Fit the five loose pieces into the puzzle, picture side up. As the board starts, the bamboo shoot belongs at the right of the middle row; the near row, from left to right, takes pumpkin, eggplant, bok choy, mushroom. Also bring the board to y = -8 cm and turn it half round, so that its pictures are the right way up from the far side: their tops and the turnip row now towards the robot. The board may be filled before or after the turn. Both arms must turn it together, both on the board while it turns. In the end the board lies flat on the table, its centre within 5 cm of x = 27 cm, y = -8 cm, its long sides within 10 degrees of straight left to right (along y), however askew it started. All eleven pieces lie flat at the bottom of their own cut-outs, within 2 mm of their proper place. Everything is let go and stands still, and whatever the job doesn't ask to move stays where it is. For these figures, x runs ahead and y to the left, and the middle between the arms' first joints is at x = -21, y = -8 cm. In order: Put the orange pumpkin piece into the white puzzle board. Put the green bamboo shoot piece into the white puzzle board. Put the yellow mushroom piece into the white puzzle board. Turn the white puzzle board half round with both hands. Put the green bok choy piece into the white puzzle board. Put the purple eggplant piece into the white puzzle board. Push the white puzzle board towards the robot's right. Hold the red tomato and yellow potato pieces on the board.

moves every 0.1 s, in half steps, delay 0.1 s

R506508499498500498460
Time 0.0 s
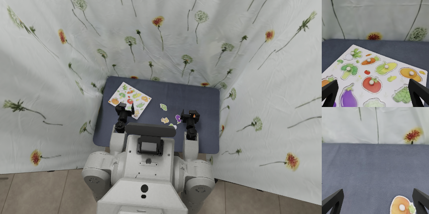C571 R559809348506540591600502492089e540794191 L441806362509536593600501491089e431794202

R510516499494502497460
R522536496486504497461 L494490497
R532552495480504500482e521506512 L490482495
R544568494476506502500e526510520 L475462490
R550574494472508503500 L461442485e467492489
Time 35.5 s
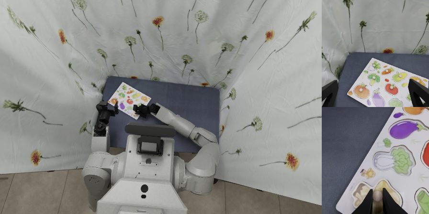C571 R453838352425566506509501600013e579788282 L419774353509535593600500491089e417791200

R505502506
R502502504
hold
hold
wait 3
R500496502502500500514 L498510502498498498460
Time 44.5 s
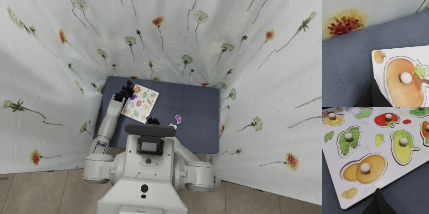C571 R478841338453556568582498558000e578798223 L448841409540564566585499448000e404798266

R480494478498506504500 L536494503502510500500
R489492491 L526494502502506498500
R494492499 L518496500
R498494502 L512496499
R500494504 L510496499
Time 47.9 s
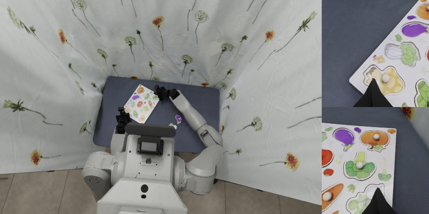C571 R492832393427562529538501593000e586784283 L430833353491559580599499511000e432794201

R510508541504494498500 L483512467498490500500
R499504514 L491504491
R496514498 L492500501
R497510494 L492500503e482500502
R498504498 L492498503e482500502
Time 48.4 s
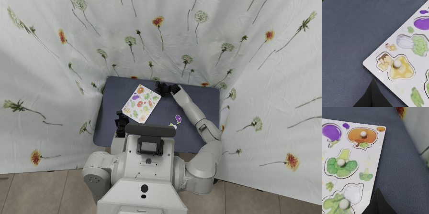C571 R494833400426562527534500594000e583781291 L428834347486560579598499518000e434791196

L494498503
L492498501
L494498501
L494500501
hold
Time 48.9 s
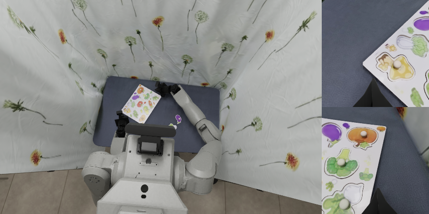C571 R494833400426562527534500594000e583781291 L428834347486559579598499518000e432791196

hold
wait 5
R498510502 L500508504
R495518507 L501518506
R494526505 L501526506
R494524505 L501526506
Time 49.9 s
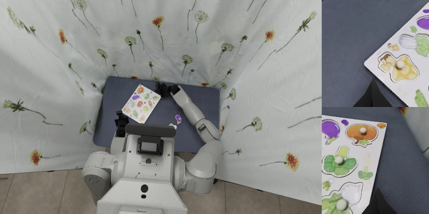C571 R493837400426562526534500594000e582782291 L427836348485559579598500519000e432791197

R496518500 L505520506e483504510
R497514494 L507514509e483504512
R499508490500502500500 L507504511
R501508486500504500500 L503498514
R506506481500508500500 L501498512500504498500
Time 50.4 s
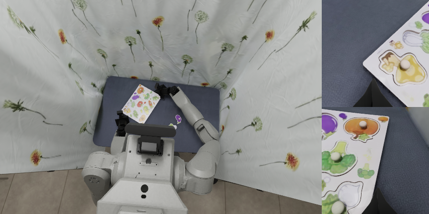C571 R492841400426562527534499594000e580783290 L427840349485559579598501519000e429792199

R514504477498512500500 L497498512500506498500
R523508466498516500500 L491500517498510500500
R527508461498520500500 L486502523498510500500
R530510451496524500500 L487500531498512500500
R529510447496526500500 L487500537498512500500
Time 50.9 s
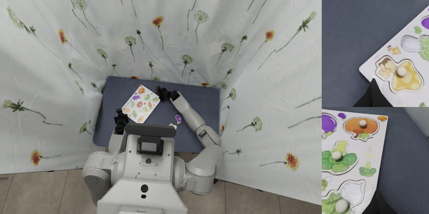C571 R495841394431562538547498588000e584786280 L425840354490560580599500512000e424794203

R529508445496526500500 L494500541498514500500
R527510443496528500500 L496502545498514498500
R527508443496528500500 L504502546498516498500
R525508442496528500500 L508502549498514500500
R525508444496526502500 L515500551498514500500
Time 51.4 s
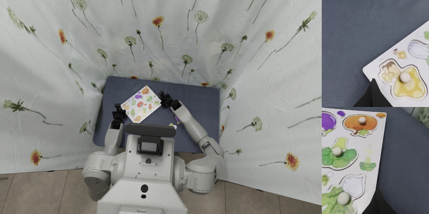C571 R503841384443562554568498573000e587792262 L423840364499561580600500501000e416796213

R525508446496528502500 L523502550498516498500
R525508446496528500500e480520413 L531502549498516498500
R521506444496528500500e474520414 L533504549498516498500
R515506444496528502500 L535502549498516498500
R513504445498526504500 L536500547498516500500
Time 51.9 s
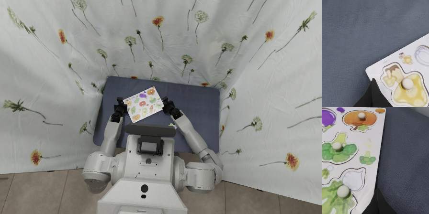C571 R511841374459562567585498553000e585796242 L428840376508561579599500489000e410799226

R511506443496526504500 L540500543498514500500
R509506441496528502500 L546504540498516498500
R505502443496528502500 L548504538498516498500
R503502444498526504500 L549504536498516500500
R500504450498522504500 L543504530498514500500
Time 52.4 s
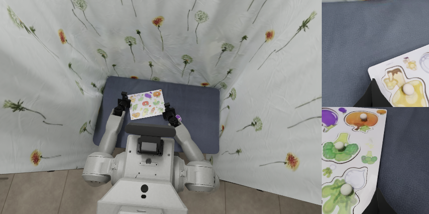C571 R516841362478562576595498530000e577798225 L436840387517562577598501478000e407800238

R500504454496522502500 L542504522496512498500
R497500466496516502500 L535504515498510498500
R495500472498512502500 L533504511498508498500
R496500482500508502500 L526506504498508498500
R499500488498506502500 L522506500498506498500e489496511
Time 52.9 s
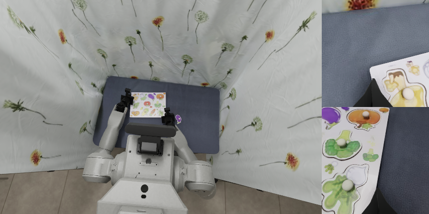C571 R517841354489562578599499515000e569799214 L442839393522562575596501471000e407800246

R503494494 L510500497e484496505
R510490497 L501496494
R516476499 L493482495
R522466498 L488472497
R520466498 L488466499
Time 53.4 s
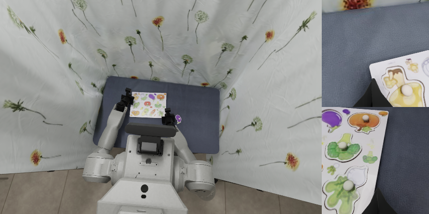C571 R518838353490562578599500513000e568798211 L443838392524563574595500469000e404799247

R514470501 L490470501
R506484499 L500484498
R504494500 L504496498
R506500499 L506500495
R506502499 L506502495
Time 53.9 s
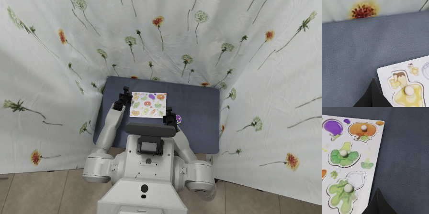C571 R519833353489562578599501513000e569798211 L441833393524563574595500469000e403799247

R504502500 L506502495
L506502495
L504502498
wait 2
R503500484500502500536
R505502469500506500536
R512504433500514500528
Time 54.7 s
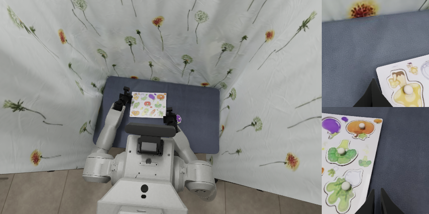C571 R520833351490562578599500512018e569797208 L441833393524563574595500469000e403799247

R516502406498520500508
R516502390496522500500
R506502415498516502500
R509498421498518502500
R513494445500516500500
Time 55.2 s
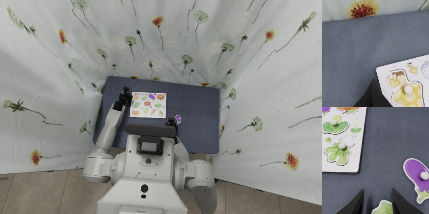C571 R524834331502564577600500497035e566791190 L441834393524563574595500469000e403799247

R503494470500508502500e499484472 Le498500500
R495498490e522496502 Le498500500
R508496479502508500500
R512496481504508498500e519488488 Le500500500
R501502484e526492500 Le500500500
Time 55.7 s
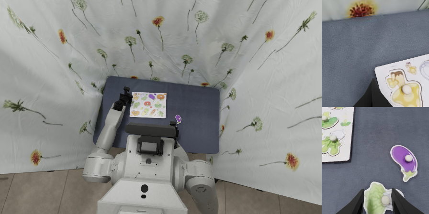C571 R528833324509564576599499489035e567787184 L441834393524563574595500469000e403799247

R492500497e538498517 Le500500500
R503494508e542502524 Le500500500
R505494510e543502526 Le500500500
R499496506e540500524 Le500500500
R506500473500506500500
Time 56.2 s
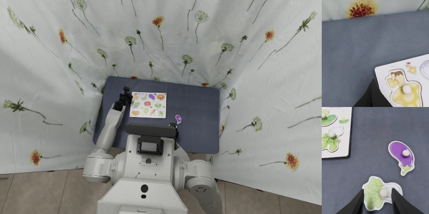C571 R527833322509564576599500488035e574786185 L441834393524563574595500469000e403799247

R508500473500506500500e515486487 Le500500500
R506510475496506500500e509490487
R505512490
R504508500
R502508500
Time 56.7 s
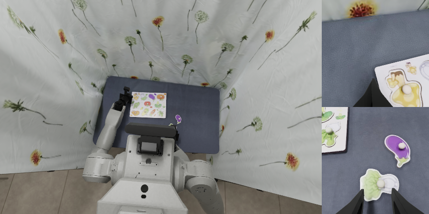C571 R528834318512564576599500485035e575784184 L441834393524563574595500469000e403799247

R502506500
Re494502499
Re494502499
hold
R498504496
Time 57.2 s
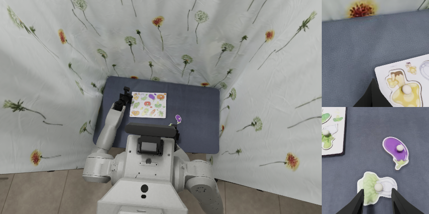C571 R529834319512564576599500484035e575785184 L441834393524563574595500469000e403799247

hold
hold
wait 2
R503508508
R505516516
R506522522500502500500e464512501
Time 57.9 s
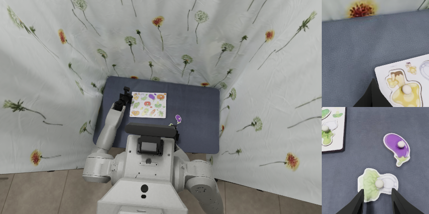C571 R529837319512565575599499485035e574785184 L441834393524563574595500469000e403799247

R506520526e456514500
R502516518
R495516509
R501508506
R501502506e490502499
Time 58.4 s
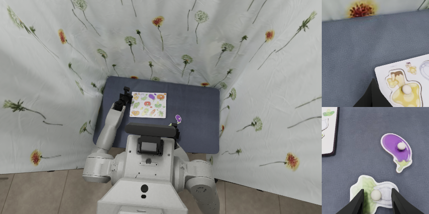C571 R531840323513564576599499483035e569787185 L441834393524563574595500469000e403799247

Re490500495
hold
hold
hold
hold
R500500498500500500474
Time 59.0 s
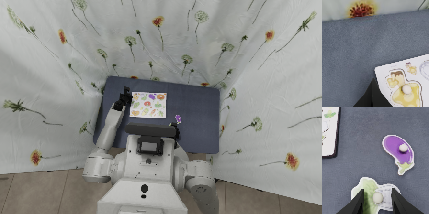C571 R530840324513564576599500483035e568787185 L441834393524563574595500469000e403799247

R500500498500500500474
R500490500500500500486
R500478502e483498489
R493464511500496500500e482502496
R482452518502492502500
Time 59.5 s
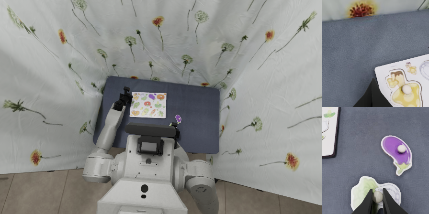C571 R531839324513564575599499484013e568788185 L441834393524563574595500469000e403799247

R454460546502476502505
R462476544502480502500
R452476567504472500500
R420486594502450498500
R379490625502428500500
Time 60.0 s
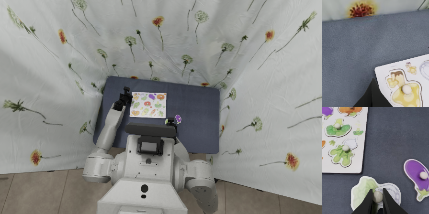C571 R520832332498565576600501502013e569791194 L441834393524563574595500469000e403799247

R369484652506416499500e579540730
R352486666506402497500e587524775
R339490673506386497500e595504817
R326490684504370498500e590480857
R327490692506356495500e587454892
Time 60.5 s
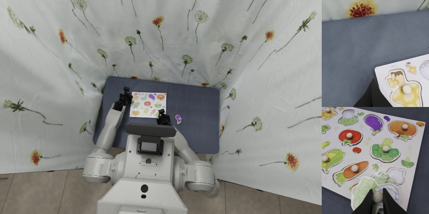C571 R502831348470562572593503536013e577797218 L441834393524563574595500469000e403799247

R325490698505340493500e572428923
R336490691505336493500e558412921
R358490679505340491500e547402907
R371490674505336490500e528388905
R392490664505340488500e517380888
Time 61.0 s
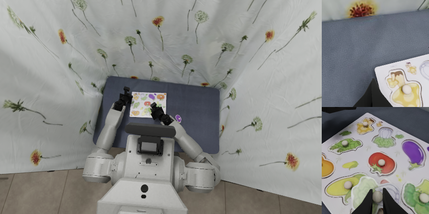C571 R484831360445559560576505565013e581797242 L441834393524563574595500469000e403799247

R406492659505334486500e495368888
R427490647505342484500e486366863
R437490644507334483500e456356863
R454488633506344481500e448358836
R463488626506338481500e419350831
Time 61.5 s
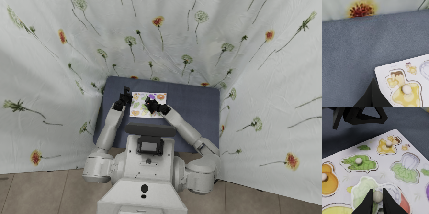C571 R471832369426555538548504588013e582793266 L441834393524563574595500469000e403799247

R477490623508332481500e389344825
R496492611508342479500e382348796
R511492601508354479500e380354768
R524494590510372477500e386366731
R535496581510390475500e397380694
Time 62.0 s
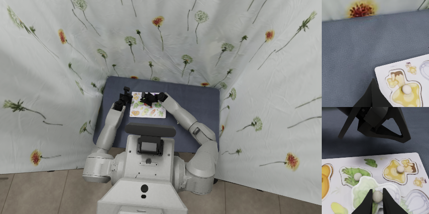C571 R462834377415553505507502600013e574784290 L441834393524563574595500469000e403799247

R542500570510410477500e406396661
R542502563508428479500e415412626
R537502551507448483500e434434590
R522498540507470487500e455456556
R502492524506492495500
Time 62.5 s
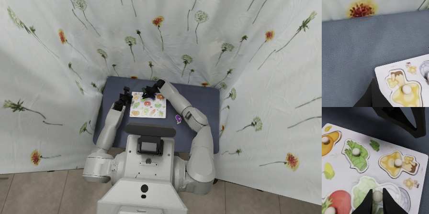C571 R468836386427562471463500593013e562772311 L441834393524563574595500469000e403799247

R494494501
R501506492
R504506496
R504502500
hold
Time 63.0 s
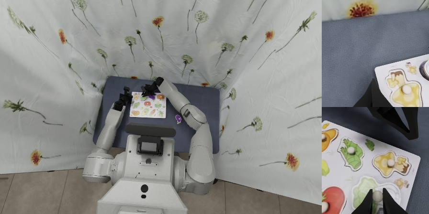C571 R467835387428563470461499592013e559770314 L441834393524563574595500469000e403799247

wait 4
R502500498
R504502496
R504506498
R502512500500496498500
R498514500
R496512502502494498500
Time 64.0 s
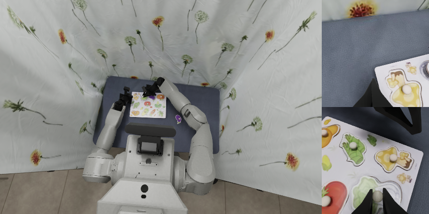C571 R469837387429564470461500592013e559770314 L441834393524563574595500469000e403799247

R492506505502494500500
R492504505502494500500
R492504505
R496508502
R498506500
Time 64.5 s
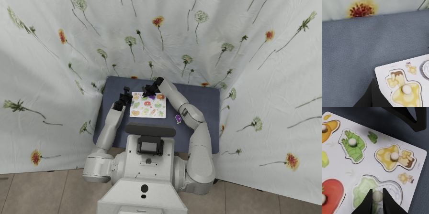C571 R468838387430564467457500590013e556769315 L441834393524563574595500469000e403799247

R498506500
hold
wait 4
R498502502502498498500
R496504502
R494502503
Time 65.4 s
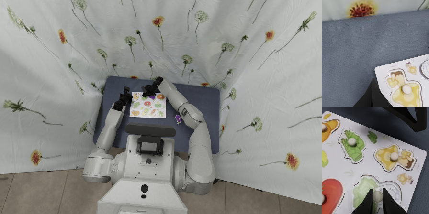C571 R468839388431564467456499590013e555769316 L441834393524563574595500469000e403799247

R496502500
R496500498
R496500498
hold
hold
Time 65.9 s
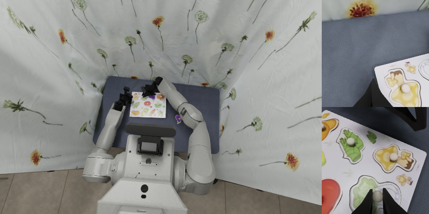C571 R467839388431565467456499590013e554769316 L441834393524563574595500469000e403799247

hold
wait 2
R498496498498498500524
R500492500498498500524
R500486500500500500516
R504480502
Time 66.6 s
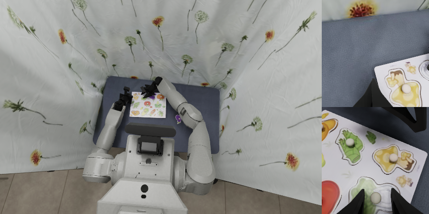C571 R466839388431565467456500590035e554769316 L441834393524563574595500469000e403799247

R508470497500504502500
R514466495498510500500
R518478480498528500500
R517490468498544502500
R521506448496550504500
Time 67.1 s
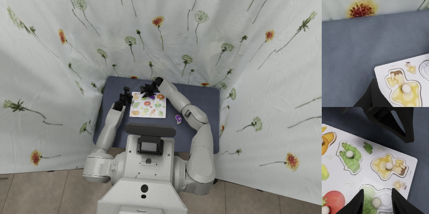C571 R465832387427565477468498595036e563771312 L441834393524563574595500469000e403799247

R526516450494538501500
R518514450496538500500
R511500467498536502500
R507488461499536506500
R515498463498536502500
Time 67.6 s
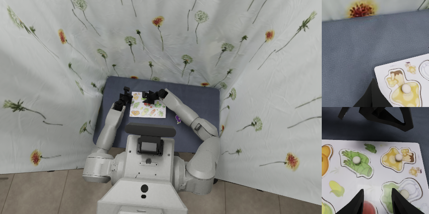C571 R468834378423563505505498600036e579781293 L441834393524563574595500469000e403799247

R520504458498538502500e522542406
R522508454494536503500e515542404
R522506456496540504500e509540399
R526506450496538502500
R539504438496554504500
